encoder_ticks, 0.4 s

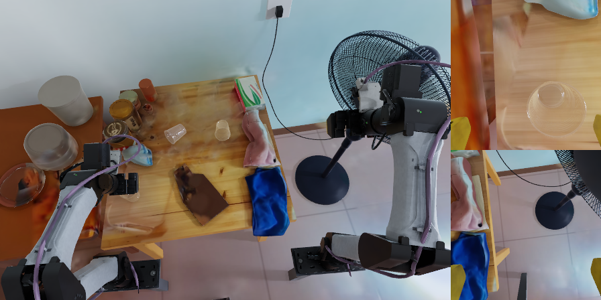R joints -12 77 99 -82 -6 -10, 281 -353 303, 51 0 -86, 0 -100 -1, 94. L joints 0 68 46 -47 -7 1, 259 330 95, 37 12 -92, 3 -99 -12, 94. Camera -99 -6 903, 49 -2 -87, -7 -100 -2
1910,2919,3171,1117,1978,1933,94,2050,2820,2577,1517,1970,2060,94

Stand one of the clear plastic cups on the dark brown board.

1910,2919,3171,1117,1978,1933,94,2044,2878,2463,1666,2041,2042,94
